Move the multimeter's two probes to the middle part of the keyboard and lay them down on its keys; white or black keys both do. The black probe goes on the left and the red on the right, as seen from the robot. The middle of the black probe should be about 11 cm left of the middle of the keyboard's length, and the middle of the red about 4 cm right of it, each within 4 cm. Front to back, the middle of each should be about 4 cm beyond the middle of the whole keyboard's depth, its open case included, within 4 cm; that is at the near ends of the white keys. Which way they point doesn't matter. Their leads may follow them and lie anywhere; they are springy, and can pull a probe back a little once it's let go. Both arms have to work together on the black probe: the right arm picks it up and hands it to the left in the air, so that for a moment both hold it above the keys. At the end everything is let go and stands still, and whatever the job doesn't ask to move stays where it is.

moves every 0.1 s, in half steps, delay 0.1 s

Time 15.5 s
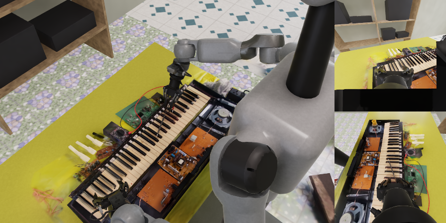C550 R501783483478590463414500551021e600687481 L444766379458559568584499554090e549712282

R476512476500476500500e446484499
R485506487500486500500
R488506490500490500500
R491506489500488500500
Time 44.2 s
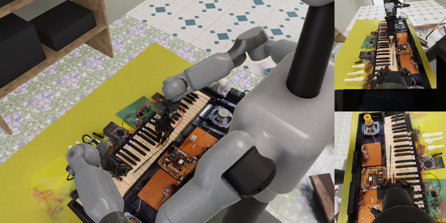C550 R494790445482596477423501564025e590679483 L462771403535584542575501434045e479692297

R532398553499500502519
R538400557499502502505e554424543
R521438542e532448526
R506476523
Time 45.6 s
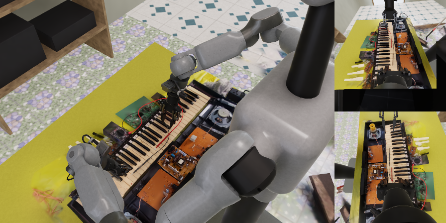C550 R500772454481595477423500564044e599667490 L462771403535584542575501434045e479692297

hold
hold
hold
hold
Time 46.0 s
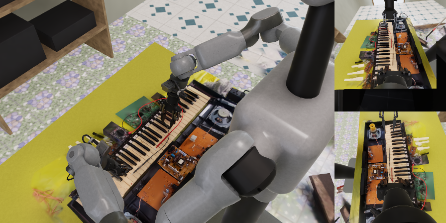C550 R500772454481595477423500564044e599667490 L462771403535584542575501434045e479692297

hold
hold
hold
hold
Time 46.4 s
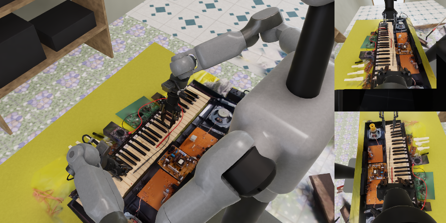C550 R500772454481595477423500564044e599667490 L462771403535584542575501434045e479692297

done
